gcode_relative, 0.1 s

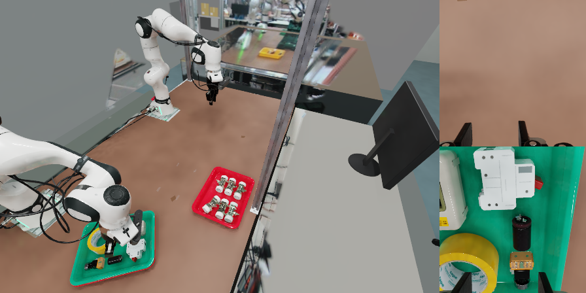R 511 -496 149, -29 -22 -93, 60 -80 0, 63. L 521 412 307, -1 0 -100, -1 -100 0, 46. Camera 1007 -563 968, -29 65 -70, 91 42 2

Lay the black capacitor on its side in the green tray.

T1 G91 G1 X-9.7 Y0.6 Z20.3 A2.3 B-2.7 C-0.2 S81.0
T2 G91 G1 X0.0 Y0.0 Z0.0 A0.0 B0.0 C0.0 S46.4
